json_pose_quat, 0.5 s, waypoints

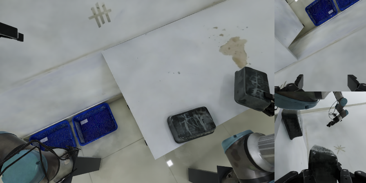R 328 -416 104, 24 97 9, 14 -13 98, 44. L 369 455 310, 47 -1 -88, 0 100 -2, 87. Camera 71 14 657, 40 7 -91, 11 -99 -3
{"right": {"position": [0.328, -0.416, 0.104], "rotation": [0.029, 0.138, 0.659, 0.739], "gripper": 0.044}, "left": {"position": [0.369, 0.455, 0.310], "rotation": [0.242, -0.001, 0.970, -0.008], "gripper": 0.087}}

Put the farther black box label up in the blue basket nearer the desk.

{"right": {"position": [0.280, -0.266, 0.200], "rotation": [-0.372, 0.076, 0.555, 0.740], "gripper": 0.004}}
